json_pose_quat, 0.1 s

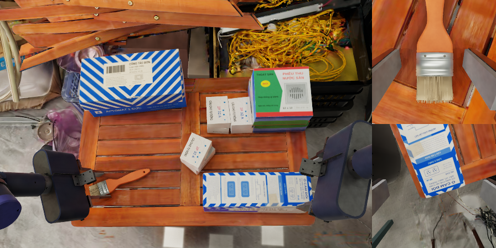R 436 -277 167, 3 21 -98, 96 -27 -2, 90. L 435 191 22, 20 -42 -89, -90 -44 0, 58. Camera 270 -94 884, 37 9 -93, 8 -99 -7
{"right": {"position": [0.436, -0.277, 0.167], "rotation": [0.072, -0.795, -0.598, -0.076], "gripper": 0.090}, "left": {"position": [0.435, 0.191, 0.022], "rotation": [0.126, 0.823, -0.516, 0.202], "gripper": 0.058}}

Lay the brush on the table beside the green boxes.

{"right": {"position": [0.434, -0.267, 0.161], "rotation": [0.076, -0.782, -0.613, -0.078]}, "left": {"position": [0.433, 0.192, 0.019], "rotation": [0.127, 0.825, -0.513, 0.199]}}
